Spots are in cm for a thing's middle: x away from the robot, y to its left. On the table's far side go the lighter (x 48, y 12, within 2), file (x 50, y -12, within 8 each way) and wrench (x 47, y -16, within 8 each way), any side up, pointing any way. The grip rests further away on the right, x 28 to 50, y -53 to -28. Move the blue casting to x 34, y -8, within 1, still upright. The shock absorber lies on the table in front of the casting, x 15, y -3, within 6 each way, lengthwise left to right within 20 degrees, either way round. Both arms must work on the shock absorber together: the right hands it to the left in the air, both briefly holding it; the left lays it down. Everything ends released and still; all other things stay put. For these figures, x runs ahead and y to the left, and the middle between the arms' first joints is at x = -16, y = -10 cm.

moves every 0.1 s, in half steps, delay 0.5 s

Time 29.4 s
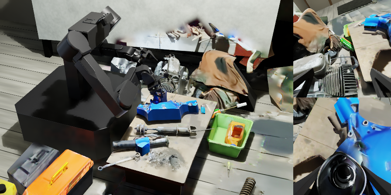C535 R525776658556583501501500400067e474743593 L515768722587539471458530415099e410754781

R559492486493528488490
R541490491496518489490
R528496494498510490490
R517500500499506492490
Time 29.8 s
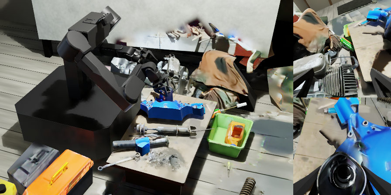C535 R533775656555583488477501403067e481739601 L515768722587539471458530415099e410754781

R513498501499504492490
R517488504498500490490
R516488503499500492490
R513490501499500492490
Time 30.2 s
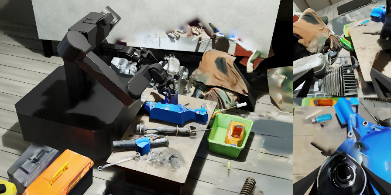C535 R540779653554581475460499408067e484740608 L515768722587539471458530415099e410754781

R510494505500498494490
R510498503
R509500501
R507498502e488518507
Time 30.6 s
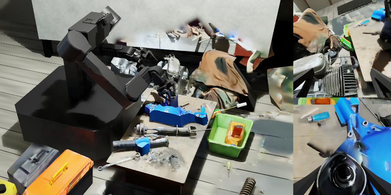C535 R540782654553581474458499409067e481744609 L515768722587539471458530415099e410754781

R504498500e489516506
hold
R503496501
R502496499
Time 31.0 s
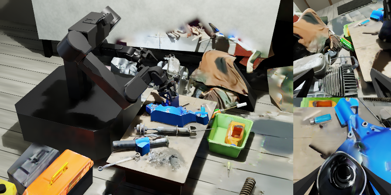C535 R542782654556579475459500409067e480746610 L515768722587539471458530415099e410754781

R502496499
hold
hold
R503498501501500497530
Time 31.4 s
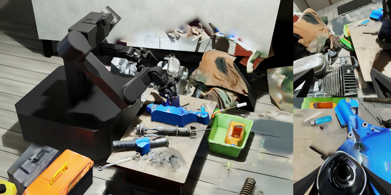C535 R542782654556579475459500409067e479748610 L515768722587539471458530415099e410754781

R501498502502500499530
R498498501500500500526
R500498500499500498507
hold
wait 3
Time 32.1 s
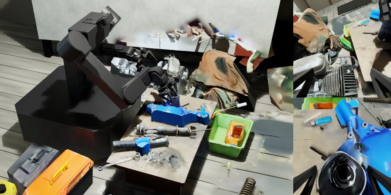C535 R542782654556579475459501409094e478748611 L515768722587539471458530415099e410754781

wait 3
R502478499500490500500 L501492480500510506481
R501458502500478500500 L502486461500520513481
R502438499499470498500 L513464448503530507484
R503432486499470496500 L511462443502534510495
R492446473499476498500 L508466446504534511493
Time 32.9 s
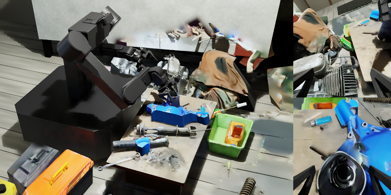C535 R542782654557578475459501409094e479747610 L515768722587539471458530415099e412754782

R478458465502484499500 L507468450506534511500
R465468436503490501495 L505470451507536512495
R456470416501492502495 L507472457509536512500
R449474397500492500491 L508474459510534509495
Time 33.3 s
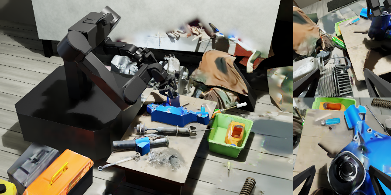C535 R542775656559579484473500404094e479745605 L515766715578549460444525421076e421754786

R445478399503490501494 L509480462512532510500
R439494401503494501490e412480396 L507484461511534511500
R435514405503494503493e401486407 L513488467514532510500
R432536410501494504487 L513494472517530511495
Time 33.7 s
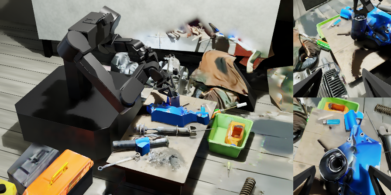C535 R536768646560580490485499401090e474740590 L516761704556560443421518441068e444753792

R432550410501500504491 L513488467514532510495
R435566418503500507487 L514490469517532511500
R443568421502500506491 L519490470518530508500
R453558430500502504490 L517490466517530506500
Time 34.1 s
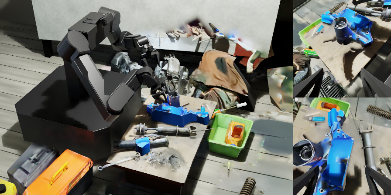C535 R527766626560580495493499400077e458737571 L515757696535569437408514464065e465749792

R461550442498502505495 L515492465517530506500e602442470
R480526465 L512490459515530507500e603436466
R489516476500506504500 L514492469523530504500
R496506489 L516492462521530505500
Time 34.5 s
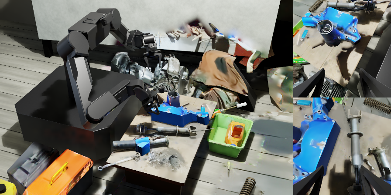C535 R516777611560580498496500400059e438738560 L515754689514577438401510489061e485744788

R495506491 L512488446515532507500e585454430
R493508494 L512490446512526504500e577446437
R495508493 L517496460515522499500
R495506493 L507504474510512503500
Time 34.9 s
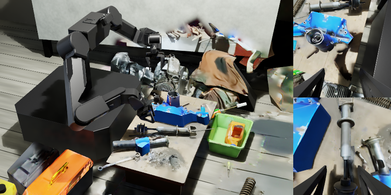C535 R511782605560580498496500400054e429738556 L516751683498586448401506513061e504736779

R497504493 L503506484e515490482
R498502494 L504502500e507486502
R499502496 L508502504
L506502504
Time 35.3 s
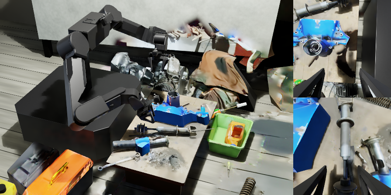C535 R511783605559581498496500400054e429738556 L518748674488589457405502532061e516729770

L505502502
L505502502
hold
hold
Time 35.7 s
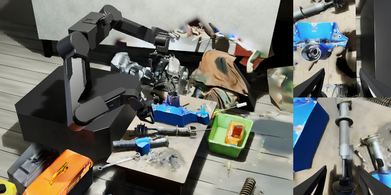C535 R511783605559581497495500400054e428738556 L517749671485590460407501537061e520727765

hold
hold
R511516496
R522532492
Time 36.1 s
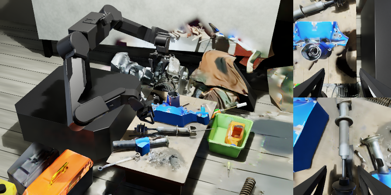C535 R511783605559581497495500400054e428738556 L518749672485591460407500536061e520727766

R530544489
R530542493
R522526507
R519522510
R519522510
R519524512
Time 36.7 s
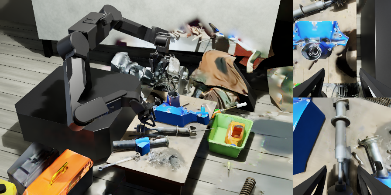C535 R513787601559581496495499400054e428738557 L518749672485591460407500536061e520727766

R513516512
R511514513
R511512513
R513514512
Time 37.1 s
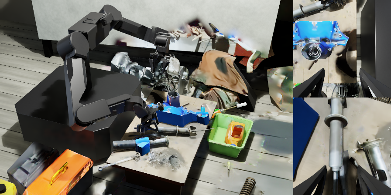C535 R517792600558581495494498400054e430740558 L518749672485591460407500536061e520727766

R512514510
R512514510
R512514510
R509510512
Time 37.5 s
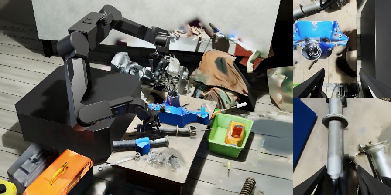C535 R519796600558581495494499400054e431741559 L518749672485591460407500536061e520727766

R504504511
R504500511
R504500511
R504500511
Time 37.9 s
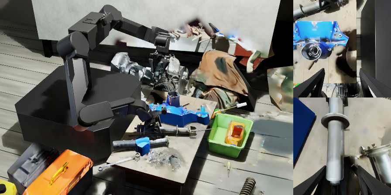C535 R521798600558581495494499400054e432742560 L518749672485591460407500536061e520727766

R504500511
R504500511
R504500509
R501500504
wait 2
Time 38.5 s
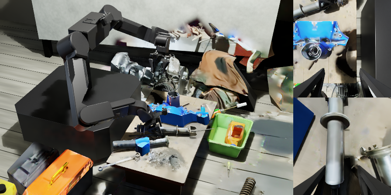C535 R521799600558581495494499400054e433742561 L518749672485591460407500536061e520727766

R501500502500500500460
R501500502500500500460
R500498500500500500461
R498498494498500501471
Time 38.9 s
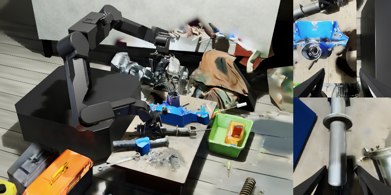C535 R522799601558581496494499400054e433743561 L518749672485591460407500536061e520727766

R499498496500500500471
R501498497500500500471
hold
hold
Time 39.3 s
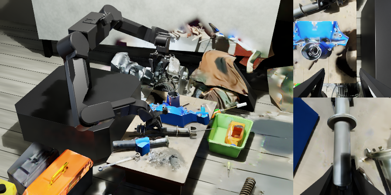C535 R522799602558581497495500400030e434743562 L518749672485591460407500536061e520727766

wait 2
R500478500
R500456500
R501434502493492498490
R508414504485480493490
R517394506476472488490
R528378511474468482490
R527382520476466481490
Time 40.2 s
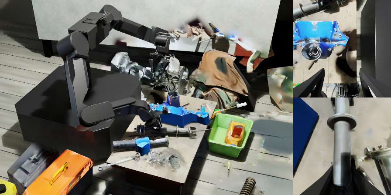C535 R521798602556582497494500400030e434742561 L518749672485591460407500536061e520727766

R517394523475466484490e515456482
R512406526474468482490e512464487
R511410528478470481490
R513412534477468479490
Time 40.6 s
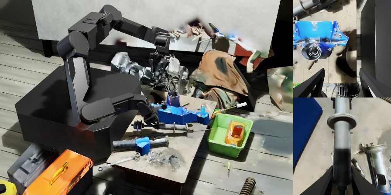C535 R519788602553585493509486401030e436735557 L518749672485591460407500536061e520727766

R512414538476468477490
R507426547477468479490
R504434552479466478490
R505444558481466477490
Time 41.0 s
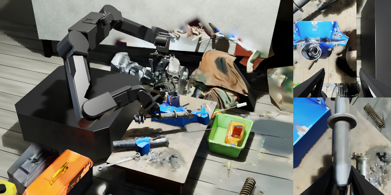C535 R518776606558581491529469409030e439728554 L518749672485591460407500536061e520727766

R505450558480468475490
R503460565482468475490
R502464574484466474490
R500470575486464473490
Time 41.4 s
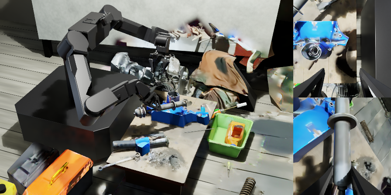C535 R518768612566574490543451424030e443724554 L518749672485591460407500536061e520727766

R501474570486466473490e516516515
R498480569486468475490e513522517
R495488572491468476490
R493494573491468476490
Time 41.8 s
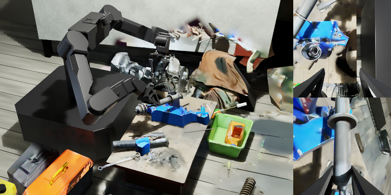C535 R517767620576565493550435443030e445724555 L518749672485591460407500536061e520727766

R494496570490470474490
R496500574490470474490
R493504579492470473490
R494506575495474476490
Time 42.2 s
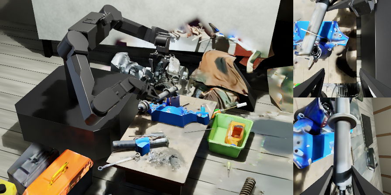C535 R517766630584554502551423461030e448727558 L518749672485591460407500536061e520727766

R494510569497478480490
R498496541501486485490
R504484522504494492490
R507472508504498494490
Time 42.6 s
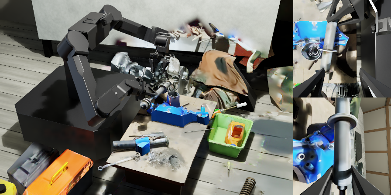C535 R515770645590539518542411482030e451733562 L518749672485591460407500536061e520727766

R508470510506498493490
R508468510505498492490
R508468510505498492490
R506472511504498494490
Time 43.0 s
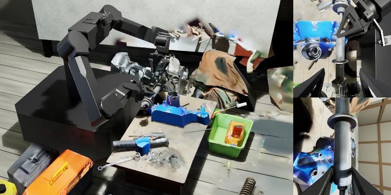C535 R513775652590535525538408489030e453737566 L518749672485591460407500536061e520727766

R506472511504498494490
R505476509504498494490
R504484505
R501494502
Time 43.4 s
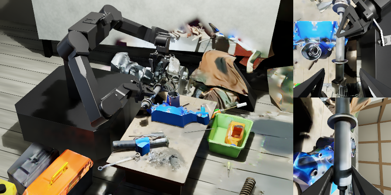C535 R513775652590535525538408489030e453737566 L518749672485591460407500536061e520727766

hold
hold
hold
hold
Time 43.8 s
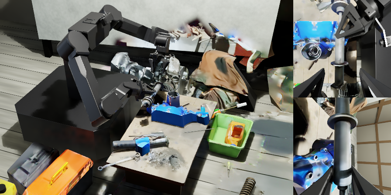C535 R514772653591532526536408487030e454737567 L518749672485591460407500536061e520727766

hold
L499518492
L498538484
L495558474501502502500e509500484
L486570467502506506500e511498479
L492564478504506500500
L497548474
L490532480e511492483
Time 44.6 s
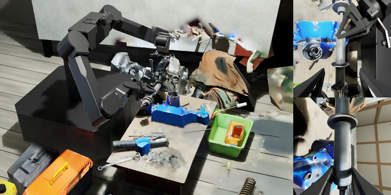C535 R514771653591532526536408487030e454737567 L520751671487591460406502534061e520727765

L484536485e511488485
L494530489
L498526488
L495520491
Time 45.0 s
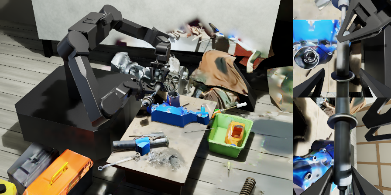C535 R514771653591532526536408487030e454737567 L519762666486590459407502536061e521727763

L489520489e508496486
L487522488e508496486
L493520492
L500508489
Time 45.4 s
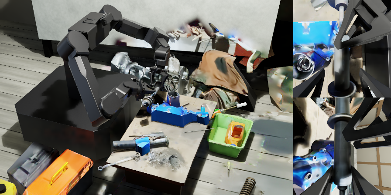C535 R514771653591532526536408487030e454737567 L517767664485590460407501538061e522727761

L496510489
L493514488
L491518486
L489512489e506502487
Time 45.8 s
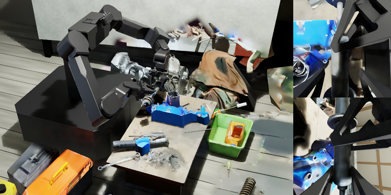C535 R514771653591532526536408487030e454737567 L516771663484590460407500537061e523726760

L488510492e505500490
L492506496
L498498494
L498498494
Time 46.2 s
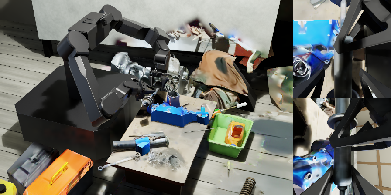C535 R514771653591532526536408487030e454737567 L517772662485590460407501537061e523727759

L498498494
L498500494
L496500495
L497500497
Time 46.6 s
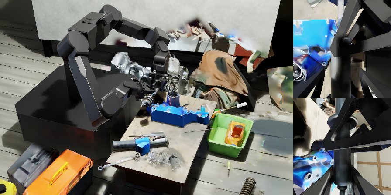C535 R514771653591532526536408487030e454737567 L516773662484590460407500537061e523727758

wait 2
L499500498500500500460
L499500498500500500460
L500500500500500500460
L498500501500502500471
L498500501501500502471
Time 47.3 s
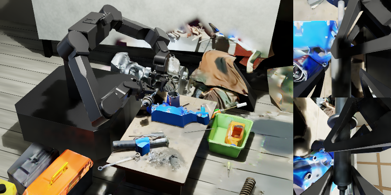C535 R514771653591532526536408487030e454737567 L516773661484590460407500538061e523727758

L500500500500500500471
hold
hold
hold
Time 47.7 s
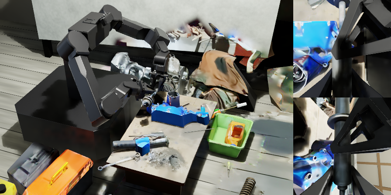C535 R514771653591532527536408487030e454737567 L516773661484590460407500537030e523727758

hold
R500502500500500500526
R500500500500500500526
R500502500500500500523
R497512499497500503505 L501494497
R497512499 L503494497
R497512499 L503494497
R497512497 L504494499
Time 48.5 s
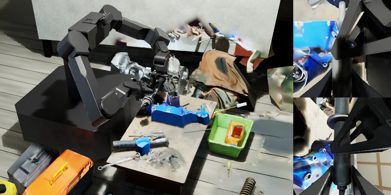C535 R514770653591530527535407486050e454737567 L515774661484591461407499538030e523727758

R476504492 L504494499
R456498485 L504496499
R434488484 L504496499
R427486481
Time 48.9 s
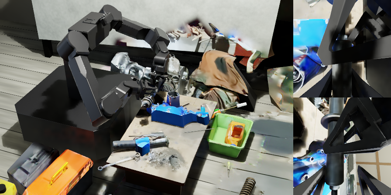C535 R514770653591530527535407487055e454736566 L515775662484591462407499538030e523727758

R421490476503504507500
R411504473502508516500 L496498500
R394504461504512522500 L482506515498500494490
R385496449507514525500 L469514531495500487490
